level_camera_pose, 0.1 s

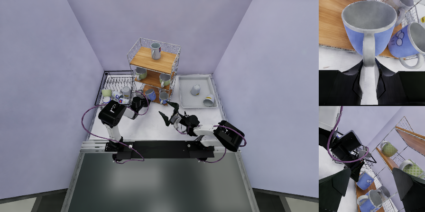R 25 702 387, -87 -34 35, 49 -67 55, 91. L -102 886 567, 43 32 85, 86 -42 -28, 15. Camera 956, -1 87 50, 100 1 0
R506676347413466535549433555091 L475722392543532585586458472015

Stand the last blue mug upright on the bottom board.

L474717405527515595595479476000
